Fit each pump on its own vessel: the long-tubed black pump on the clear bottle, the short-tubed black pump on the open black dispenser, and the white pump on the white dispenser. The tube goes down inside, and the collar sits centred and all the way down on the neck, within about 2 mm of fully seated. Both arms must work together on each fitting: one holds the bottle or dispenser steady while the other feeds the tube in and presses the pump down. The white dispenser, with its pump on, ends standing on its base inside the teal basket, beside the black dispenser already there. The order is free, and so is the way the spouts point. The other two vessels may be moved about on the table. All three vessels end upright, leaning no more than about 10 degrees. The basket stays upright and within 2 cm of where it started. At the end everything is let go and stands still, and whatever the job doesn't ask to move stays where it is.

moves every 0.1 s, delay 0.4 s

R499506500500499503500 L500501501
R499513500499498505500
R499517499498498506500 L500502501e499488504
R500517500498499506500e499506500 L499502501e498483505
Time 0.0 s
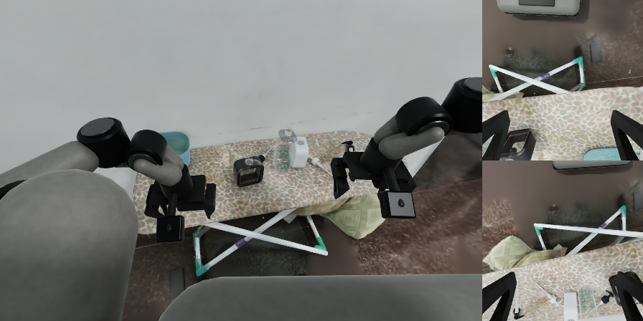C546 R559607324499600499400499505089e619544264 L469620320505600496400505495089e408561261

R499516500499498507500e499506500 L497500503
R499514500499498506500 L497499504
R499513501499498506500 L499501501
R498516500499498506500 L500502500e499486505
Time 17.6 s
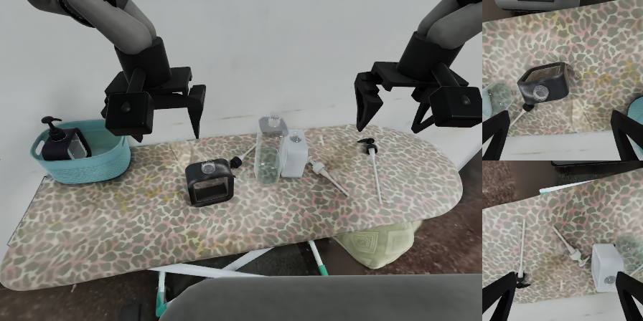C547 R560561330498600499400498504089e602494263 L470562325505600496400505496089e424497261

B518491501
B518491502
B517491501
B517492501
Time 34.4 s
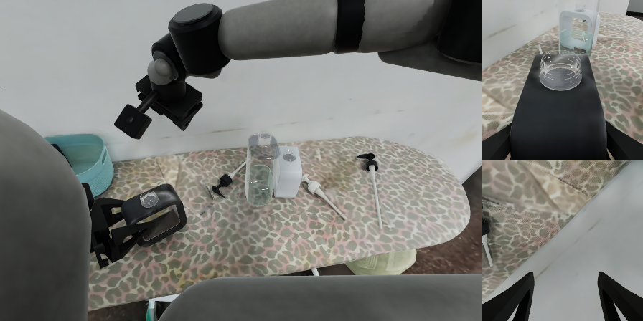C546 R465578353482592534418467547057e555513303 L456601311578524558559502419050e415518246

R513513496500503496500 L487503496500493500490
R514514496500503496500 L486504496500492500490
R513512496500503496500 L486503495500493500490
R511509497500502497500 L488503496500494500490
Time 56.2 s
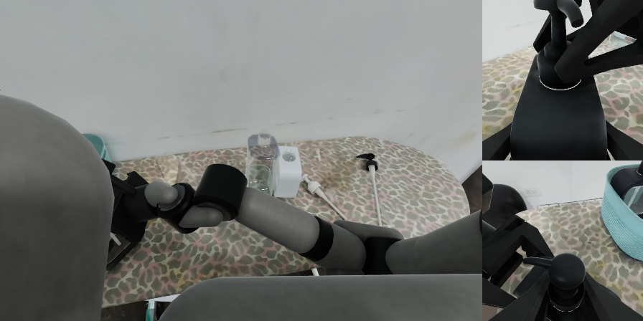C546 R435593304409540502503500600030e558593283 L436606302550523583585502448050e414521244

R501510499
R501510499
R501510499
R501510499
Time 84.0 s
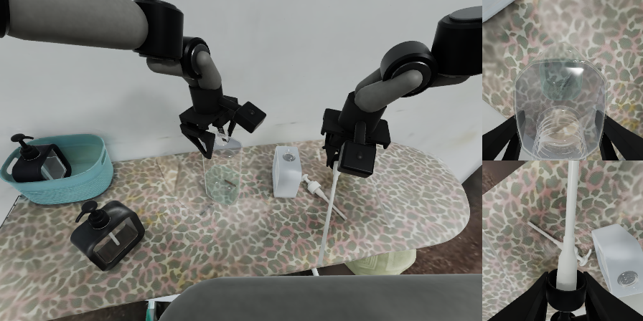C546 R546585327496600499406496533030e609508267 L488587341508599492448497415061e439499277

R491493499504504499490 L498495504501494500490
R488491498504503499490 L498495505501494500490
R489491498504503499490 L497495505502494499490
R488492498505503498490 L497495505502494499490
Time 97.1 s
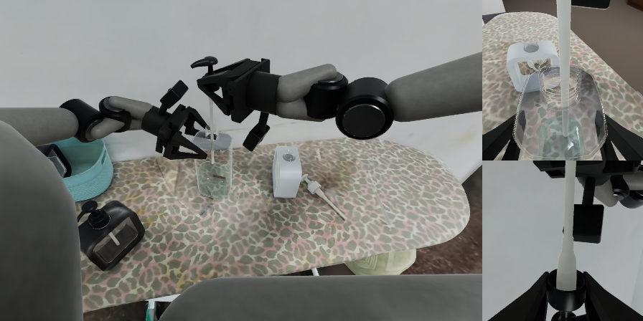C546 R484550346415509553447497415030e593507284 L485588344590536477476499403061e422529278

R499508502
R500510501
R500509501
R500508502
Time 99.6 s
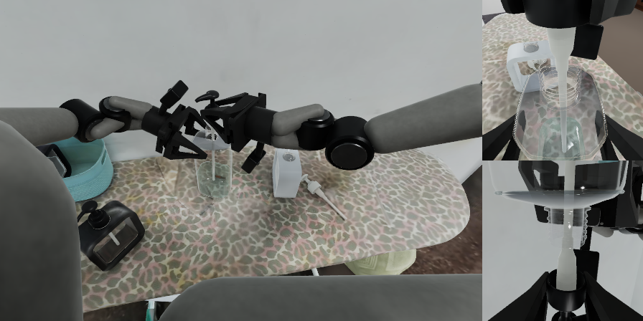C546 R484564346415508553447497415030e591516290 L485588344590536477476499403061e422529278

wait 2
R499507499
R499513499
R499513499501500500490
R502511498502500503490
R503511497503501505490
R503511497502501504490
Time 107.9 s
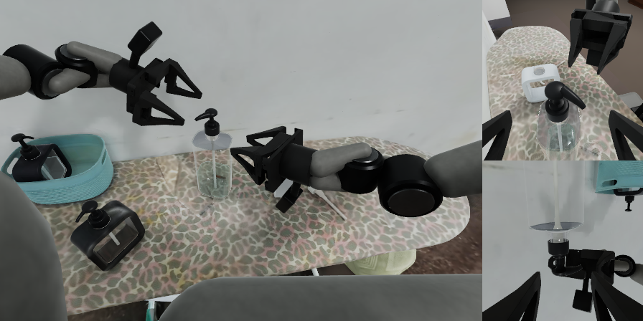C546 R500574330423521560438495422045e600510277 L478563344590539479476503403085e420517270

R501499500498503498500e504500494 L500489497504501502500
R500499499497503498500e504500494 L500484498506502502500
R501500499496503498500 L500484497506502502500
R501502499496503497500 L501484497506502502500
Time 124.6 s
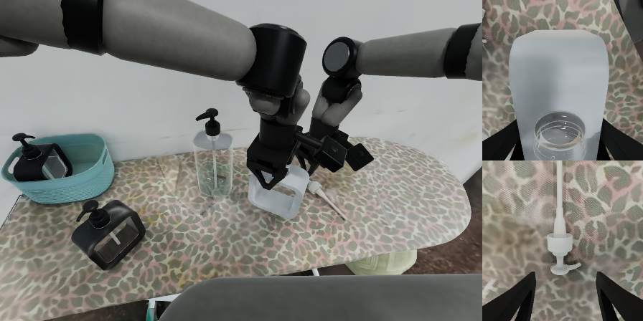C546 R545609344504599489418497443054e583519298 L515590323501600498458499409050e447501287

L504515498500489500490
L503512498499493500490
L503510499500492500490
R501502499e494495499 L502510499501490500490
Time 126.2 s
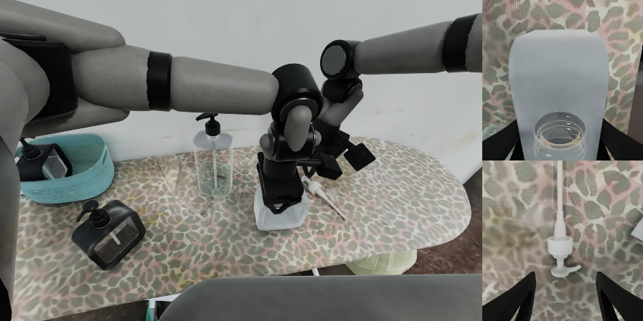C546 R546609344504599488418496443054e580516298 L518605320502600501510501401050e450524300

L500504501
L500503500500500500523e504492498
L500502501501500500523e504491498
R500502499 L499500500500500501517
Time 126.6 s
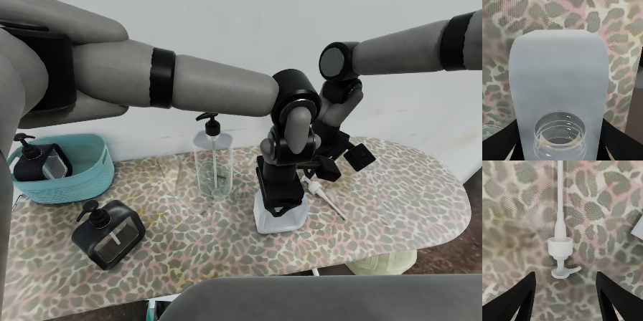C546 R546609344504599487418496443054e578515298 L518607319501600500513500401050e452522300

hold
hold
hold
hold
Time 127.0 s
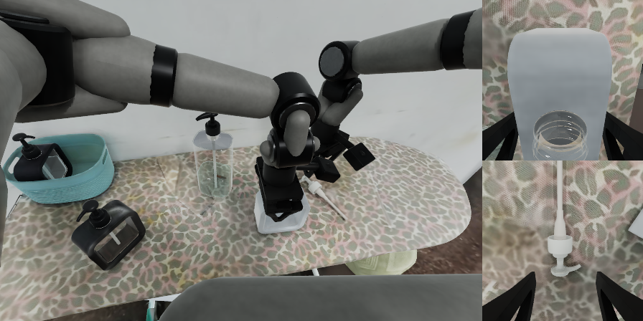C546 R546608344504599488418496443054e578514298 L518607319501600501513501401070e452520299

L500501499501500495500
L500502499501500491500
L497502499501500486500
L497503500502500483500
L496504498502499482500
Re495497500 L496505497501499482500
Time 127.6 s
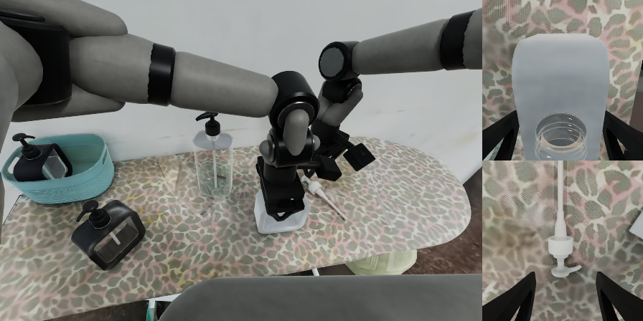C546 R546609344504599488418497443054e578514298 L519607320506600502513501401071e451520298

Re494496500 L496505497501500482500
L496504498501500482500
L496504497501499482500
L497504496501499481500
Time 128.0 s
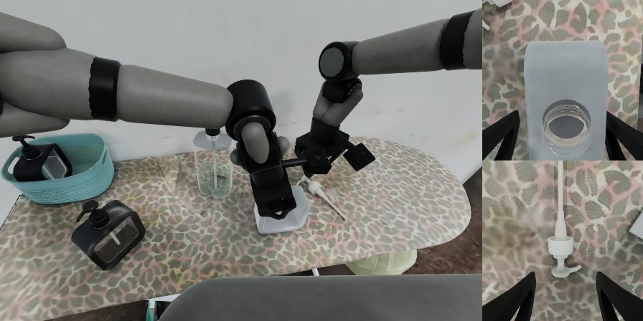C546 R546609344504599488418497443054e578514298 L519607320530595506513502401071e438520291

L497504495501500482500
L497504495501500482500
L498503496501500482500
L496505496501499482500
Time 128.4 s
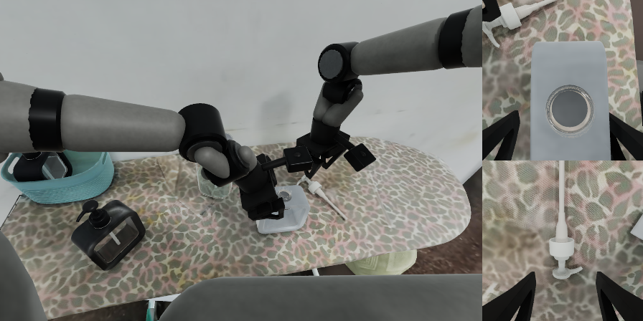C546 R546609344505599488418497443054e577513298 L519607321554584509513502401071e428523282

L495507498501499482500
L495507497500499482500
L496506497501500482500
L497505498502500482500
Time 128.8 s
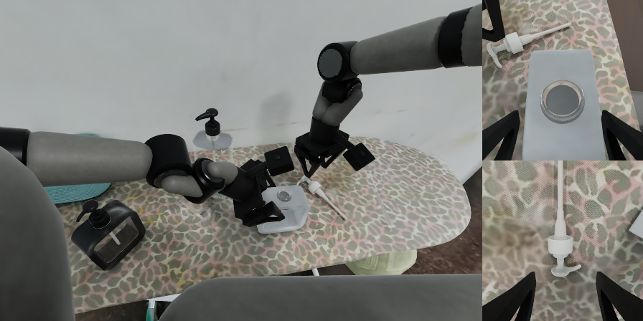C546 R546608344504599488418497443054e577513298 L520606320574566510512502401071e422527275

L497505498501500490500
L498505497
L499502499500500500468
L500501499500500500468
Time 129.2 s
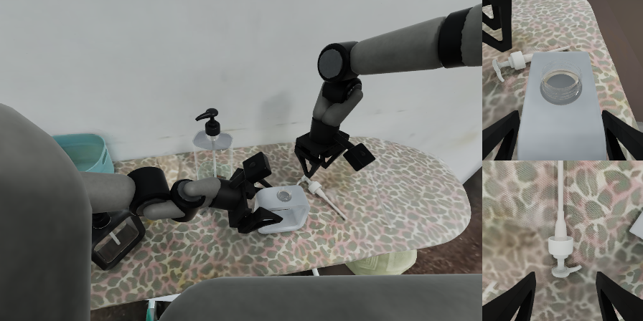C546 R546609344504599488418497443054e577513298 L520607320589544512513501401071e419534272

L500501499500500500480
L500500499500500500490
L499501499500500500490
L499501499500500500490
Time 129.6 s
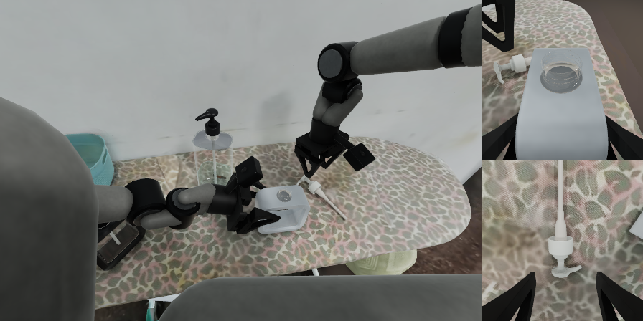C546 R546609344504599488418497443054e577513298 L519608319591538512513500401055e418537271

hold
hold
hold
hold
hold
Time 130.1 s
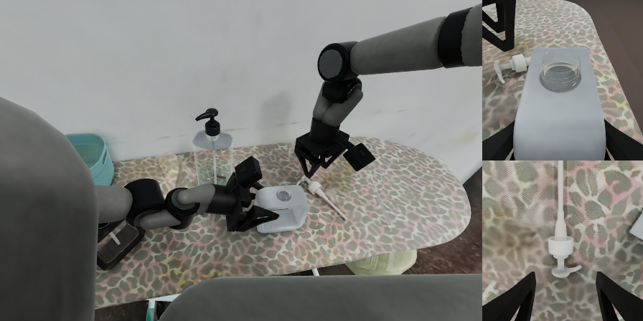C546 R546609344504599488418497443054e576513298 L519608319591539513514500401050e418537271

hold
R501507500499500499500
R501513500497500498500
R501518498495500497500
R501519495495500497500
R501518495495500497500
R502517496495499497500
R502519496495499497500
R500518496495500498500
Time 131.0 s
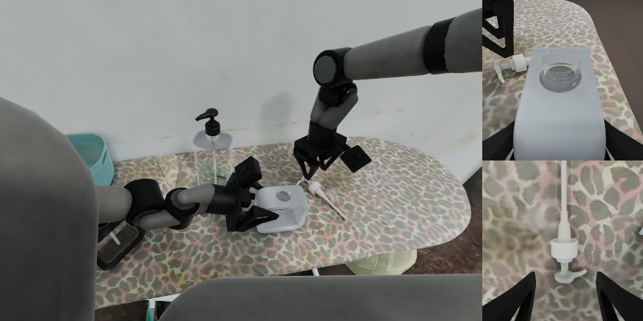C546 R546613345506599485417497444054e574516300 L519608319591539513514500401050e418537271

R500517496495500498500
R500515496496499498500
R499513496496499498500
R500511497496500498500
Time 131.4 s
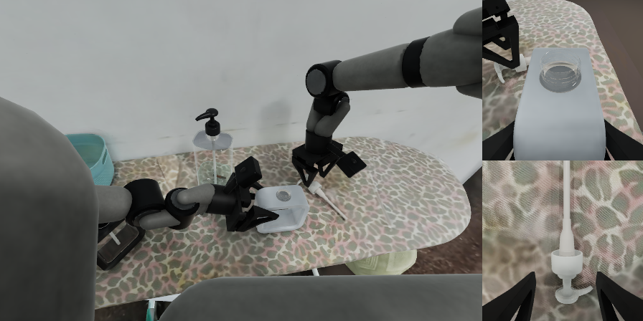C546 R547619344510598481417498444054e571522303 L519608319591539513514500401050e418537271

R500508497498500499460
R500505496499500500460
R500502498499500500460e496500500
R501502499499500499471e496500500
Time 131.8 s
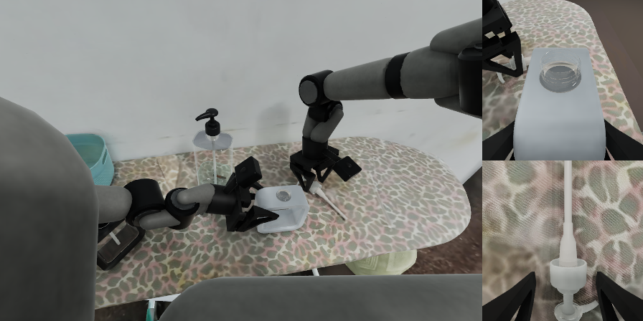C546 R547623344513596477417497444054e568526305 L519608319591539513513500401050e418537271

R500502499500499499471
R499502499500499500471
R502502499
R500502499
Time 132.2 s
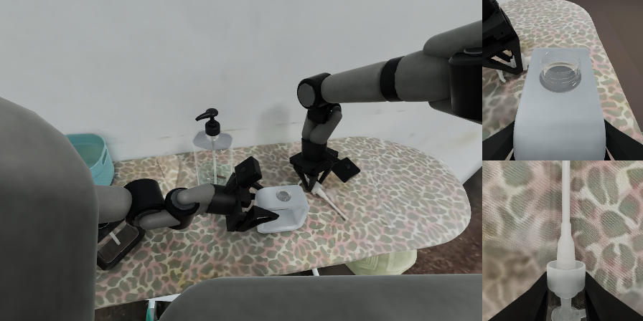C546 R547624344513596475417497445030e567528305 L519608319591539513513500401050e418537271

R501496499
R501490499
R500486499
R501483501501500500490
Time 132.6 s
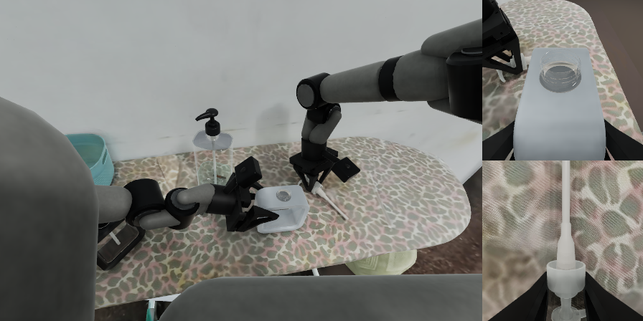C546 R547624344514596475417497444030e566527305 L519608319591539513513500401050e418537271

R502483500502500501490
R503483500503499502490
R506484501503499501490
R504484502503500501490
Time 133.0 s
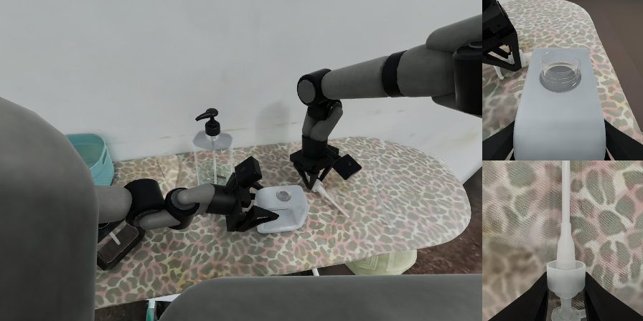C546 R547621344513596475417497444030e567525304 L519608319591539512513500401050e418537271

R502484500505499503490
R503484500507498504490
R506484500507499504490
R507484500507499504490
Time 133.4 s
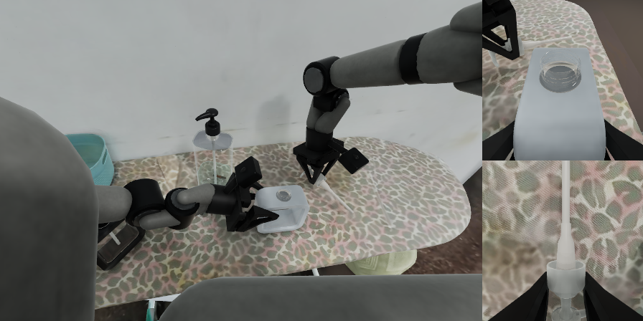C546 R547615343511597478418496443030e571520302 L519608319591539512513500401050e418537271

R506484499507499505490
R505490500505500503490
R506490500504500502490
R503488498505499503490
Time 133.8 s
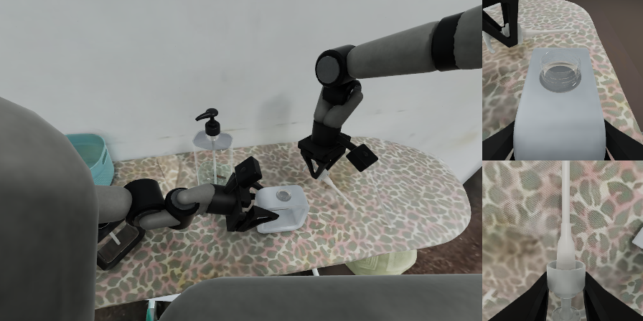C546 R548609343505599486420496441030e576513298 L519608319591539512513500401050e418537271

R503484498506499504490
R505484499506499504490e520492483
R505485498506499504490e521495483
R505486498505499505490
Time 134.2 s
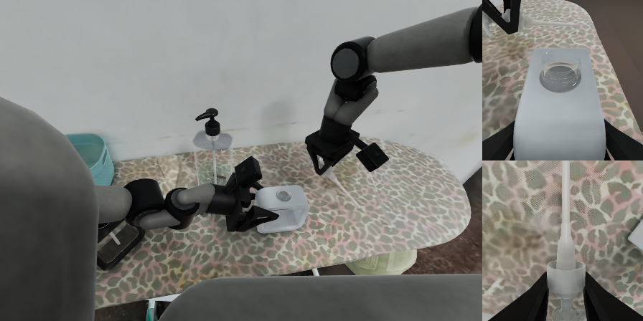C546 R549605342501600492420496440030e582509293 L519608319591539512513500401050e418537271

R506487498506500504490
R503485497506500505490
R502484497506499504490
R503485496506499504490
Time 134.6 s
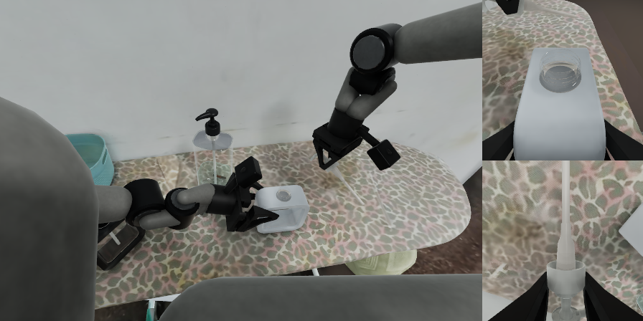C546 R550599341495600500422496438030e588505287 L519608319591539512513500401050e418537271

R503485496506499505490
R502485496505499505490e515499482
R502486497505500504490e515500482
R500486496506500505490
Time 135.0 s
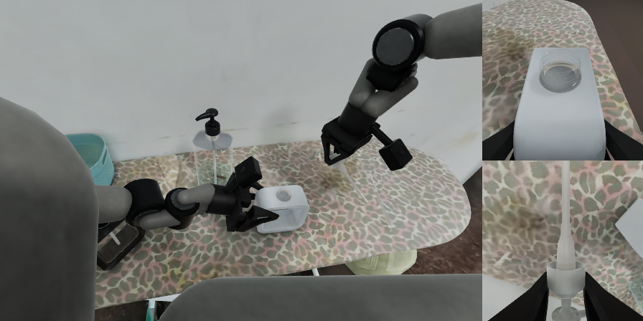C546 R551593340489599508423496436030e593502280 L519608319591539512513500401050e418537271

R502488494506500505490
R502486495506499505490
R501485496506499505490
R500489496505500504490
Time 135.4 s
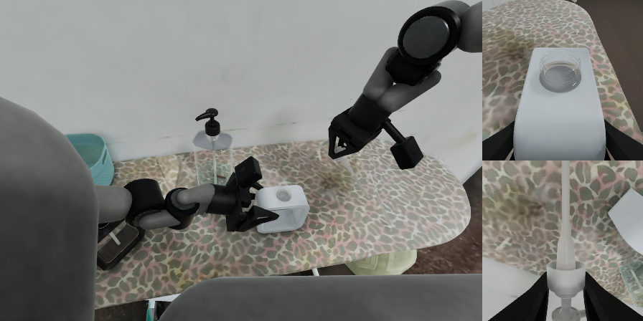C546 R550587338482597515424495435030e598500273 L519608319591539512513500401050e418537271

R498490495505500504490
R496489495506499505490
R496487494507499506490e512504478
R496486494507500507490e512505477
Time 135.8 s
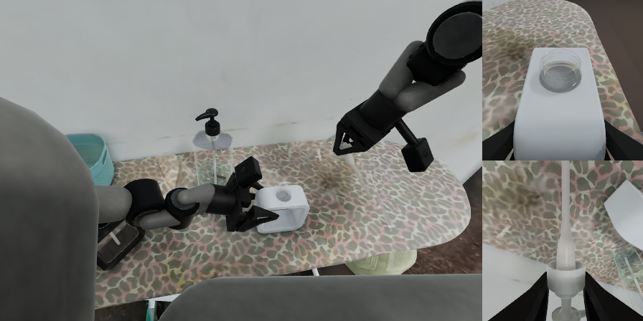C546 R551582336476594522425496434030e602499266 L519608319591539512513500401050e418537271

R498490495506501505490
R497493495506500505490
R493493494507500506490
R491491493508500507490
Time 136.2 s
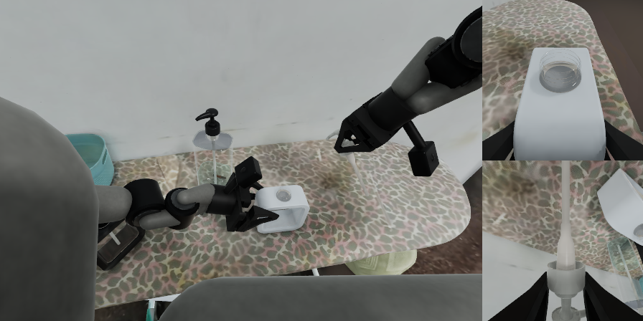C546 R549577334469590530426496433030e605499259 L519608319591539512513500401050e418537271

R491490493508500507490
R496493497505501504490
R494496497505501503490
R489496496507501505490
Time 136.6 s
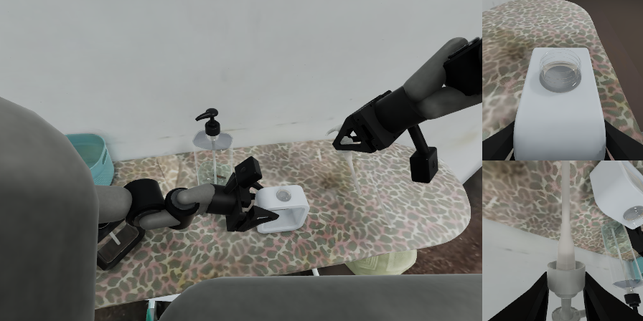C546 R546574332461584537426495433030e608500252 L519608319591539512513500401050e418537271

R486496493508500506490
R488495495508501506490
R492496496505501504490
R491498496505501504490
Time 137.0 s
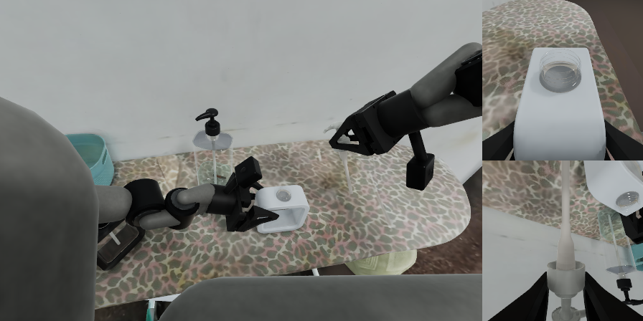C546 R543572330455578544426495433030e609500247 L519608319591539512513500401050e418537271

R489499497507501505490
R486500494507501506490
R487500494506501506490
R488500495505501505490
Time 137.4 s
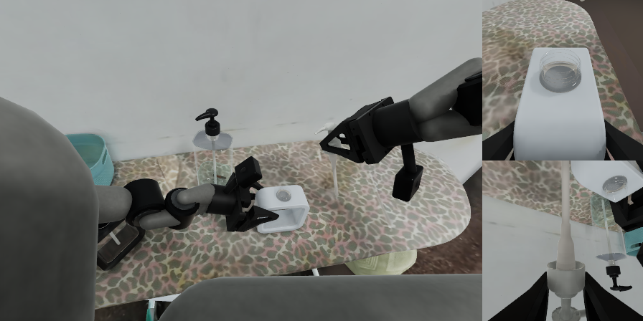C546 R538570328450570551426496433030e610501242 L519608319591539512513500401050e418537271

R489500496505501504490
R489500496506501504490e496498498
R489500495505501504490e495497498
R489496498506500503490
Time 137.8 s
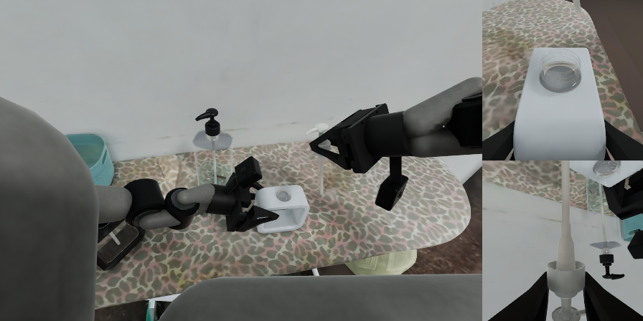C546 R533569326446561558425496434030e610502240 L519608319591539512513500401050e418537271

R492493502507501503490
R493500497504501503490
R491500496503500503490
R494501497
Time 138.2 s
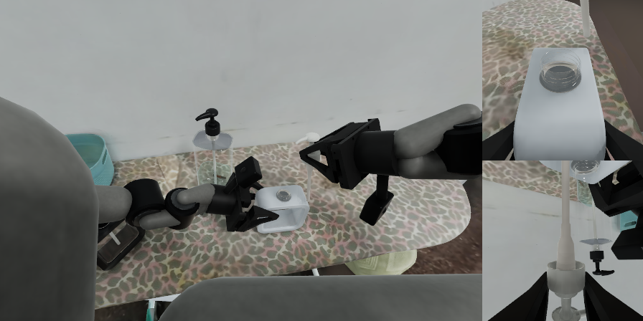C546 R528569323443554562424495435030e610502239 L519608319591539512513500401050e418537271

R492498496504501503490
R488494494507502505490
R486494492508502507490
R488493493508502506490
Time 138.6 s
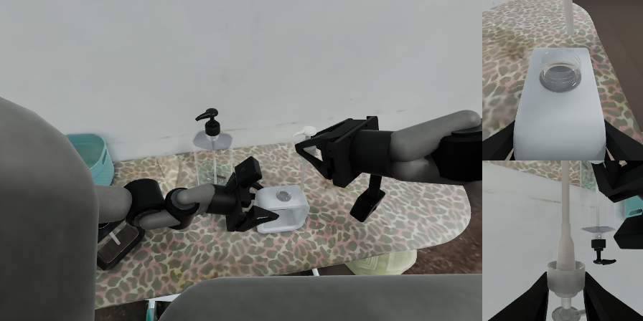C546 R526568324443548567423497436030e610502239 L519608319591539512513500401050e418537271

R493497495504501503490
R495499497
R498501499
R498501499
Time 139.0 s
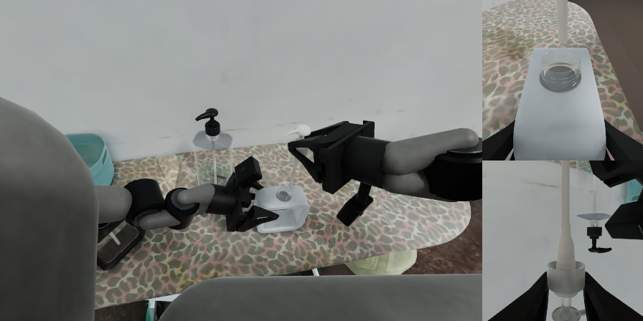C546 R523565322442537573421498438030e610503240 L519608319591539512513500401050e418537271

R499501499
R499501499
hold
hold
R499502499
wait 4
R500507501
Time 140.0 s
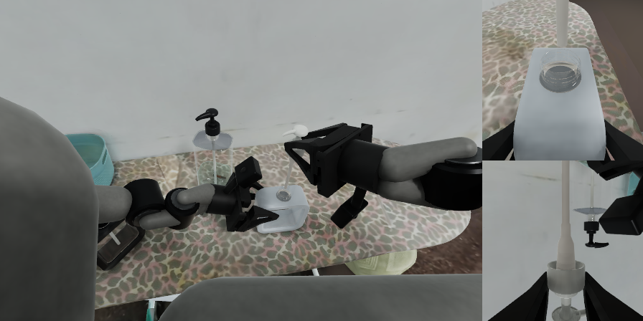C546 R521564321442534574421498439030e610504240 L519608319591539512513500401050e418537271

R500513502
R501512502
R503513503
R502514502
R503518502
R504521501499501499490
R506524499
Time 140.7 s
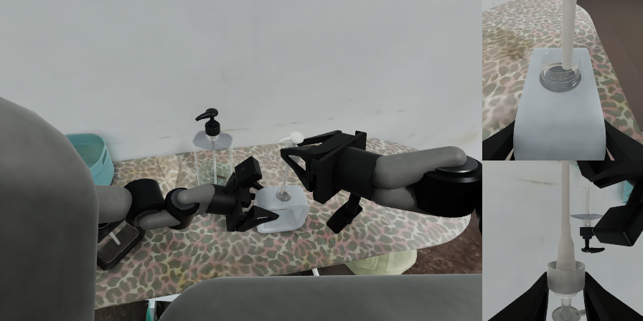C546 R520567321440534573422497438030e610504244 L519608319591539512513500401050e418537271

R507528498496502498490
R508531497495502497490
R509534496494501496490
R510536495493501496490
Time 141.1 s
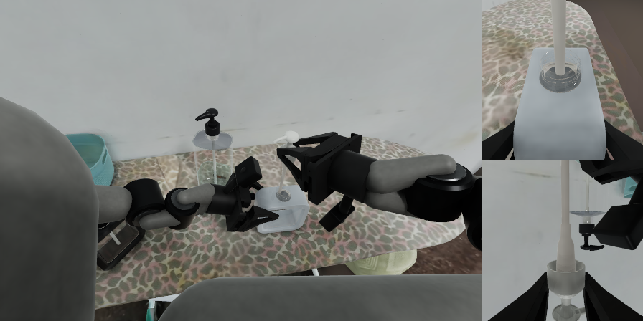C546 R518567322439528574422498437030e610505248 L519608319591539512514500401050e418537271

R511538495492502495490
R511540494492502494490
R512542493491502494490
R513544493490502494490
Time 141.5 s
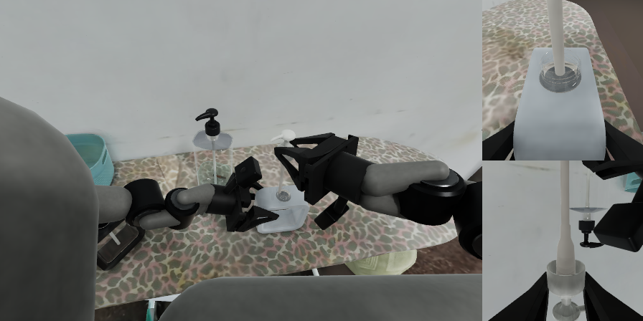C546 R518568323438523575423498437030e610506252 L519608319591539512514500401050e418537271

R513545492490502493490
R513547492490502493490
R514549492489502493490
R514550491489502492490
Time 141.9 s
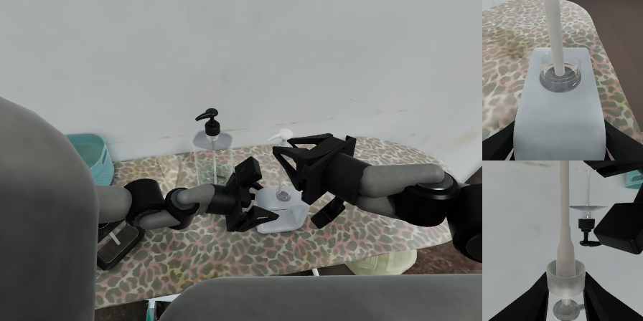C546 R517568323438521575423498437030e610507254 L519608319591539512514500401050e418537271

R515552491489502492490
R515554490488502492490
R516555491488503492490
R516557491488503491490
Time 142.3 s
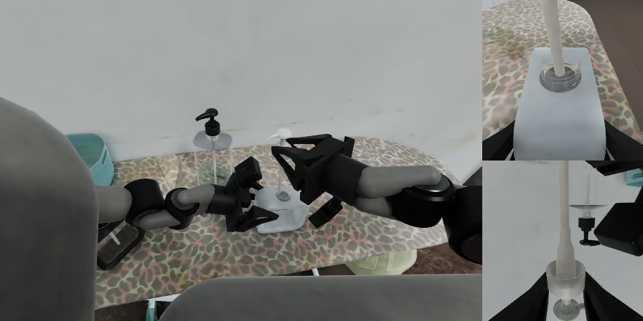C546 R516568323437519575423498436030e610508256 L519608319591539512514500401050e418537271

R515559490488502491490
R515559489488502491490
R516559489488503491490 B500499494
R516559489488503491490 B500499493
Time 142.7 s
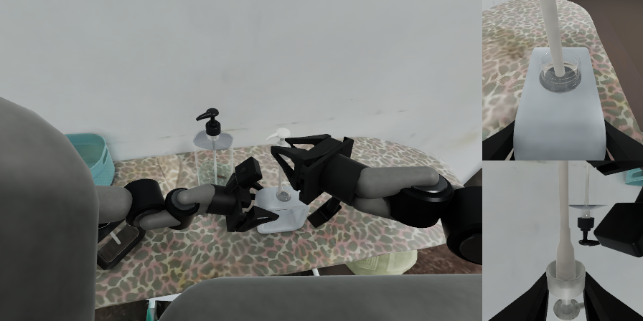C546 R516568324437518575423497436030e610508257 L519608319591539512513500401050e418537271

R516559489488502491490 B500499492
R515559489488502491490 L499501501 B500499491
R516559489488503491490 L499501501 B500499490
R516558489488503491490 L498501501 B500499489
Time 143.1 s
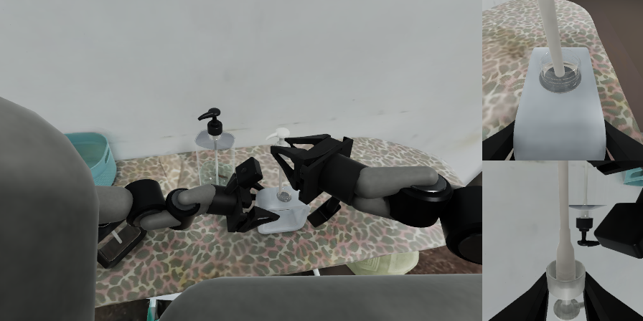C546 R516568324437518575423497436030e610508257 L519608319592538512513500401050e418537271

R515558488488502491490 L498501502 B500499487
R515558488488502491490 L498501502 B500499486
R516558488488502491490 L498502502 B500499485
R516558489488502491490 L497502502 B500499483
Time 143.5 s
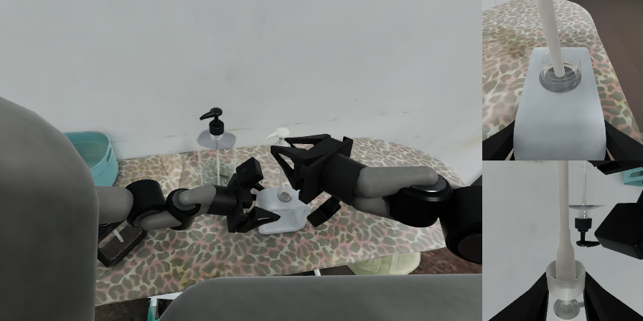C546 R516568324437518575423497436030e610508257 L519608319592538512513500401050e418537271

R516558489488502491490 L497502502 B500499482
R516558488488502491490 L497502502 B500499481
R516558488488502491490 L496502503 B500499480
R500500500500500500490 L496502503 B500500500
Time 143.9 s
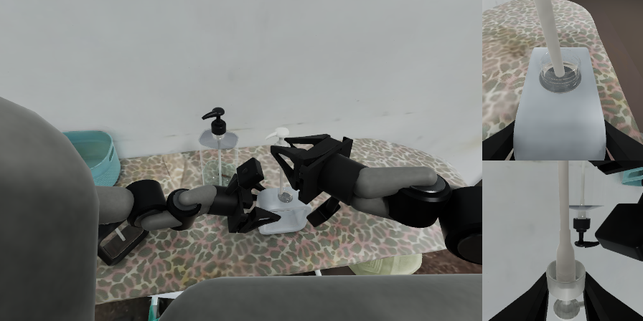C546 R516568324437518576423497437030e610509257 L520608319592538512513500401050e418537271

L496502503
R501498500 L496501503
R503501500 L497501502
R503502501e500499497 L499501502
